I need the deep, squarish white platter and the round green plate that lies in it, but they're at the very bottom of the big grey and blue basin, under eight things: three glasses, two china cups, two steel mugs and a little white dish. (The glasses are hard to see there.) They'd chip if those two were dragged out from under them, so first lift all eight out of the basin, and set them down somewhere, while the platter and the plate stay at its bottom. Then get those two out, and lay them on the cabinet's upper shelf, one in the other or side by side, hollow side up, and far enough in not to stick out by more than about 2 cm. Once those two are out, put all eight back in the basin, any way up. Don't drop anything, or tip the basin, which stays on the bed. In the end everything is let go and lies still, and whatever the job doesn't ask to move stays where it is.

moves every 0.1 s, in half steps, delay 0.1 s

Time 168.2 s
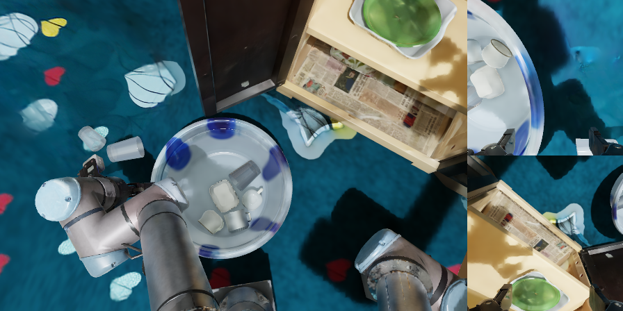C576 R614621309490588546401498484088 L429716279515597520402518489085

L282576437495430503500
L293600439497438504500
L305620443498444502500
L326624448500452502500
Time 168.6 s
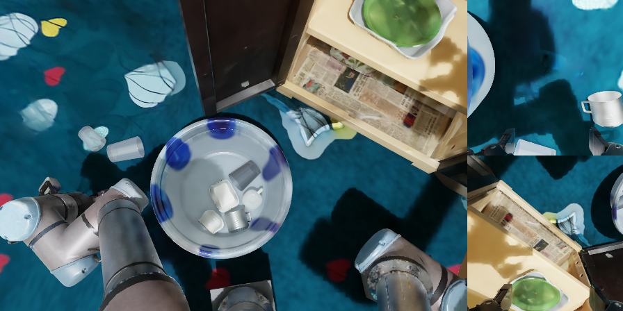C576 R614621309490588546401498484088 L403724272508597522410516460085

L346624454500460502500
L376612465500468500500
L401598473500476500500
L436580485500484500500
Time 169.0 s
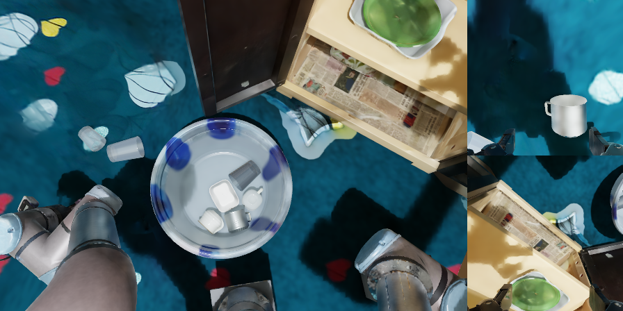C576 R614621309490588546401498484088 L383738267503597522418515445085

L461564493500490500500
L478544498
L490528500
L494516501
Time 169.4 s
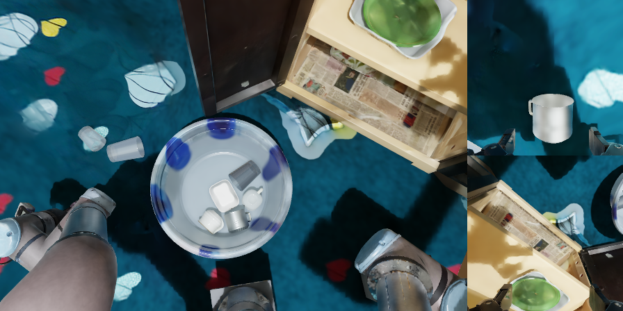C576 R614621309490588546401498484088 L377746265502597523421515441085

L498510502
L498506502
L498504500
hold
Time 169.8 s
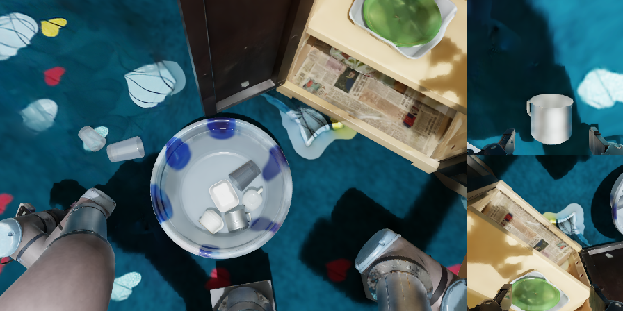C576 R614621309490588546401498484088 L377748265502597523421515440085

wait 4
L502512502500500502500
L501526504497500504500
L500554510497500506500
L502576514495500505500
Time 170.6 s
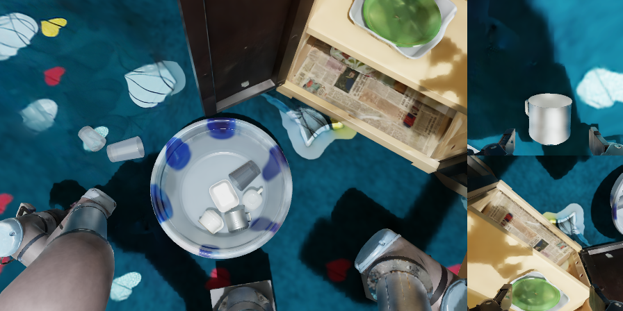C576 R614621309490588546401498484088 L376749265501597522421515440085

L501590516
L503596519
L501588520
L501580518
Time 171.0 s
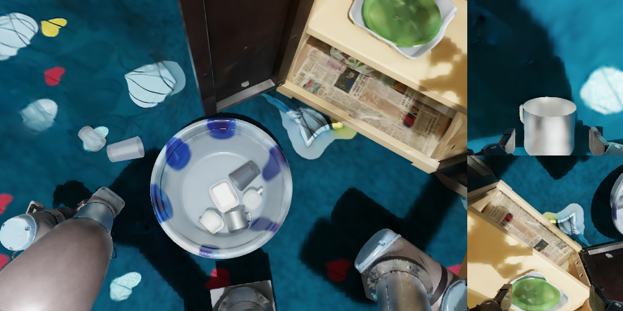C576 R614621309490588546401498484088 L377759267499598521421512440085

L502562514
L500544510
L501528508
L501516504
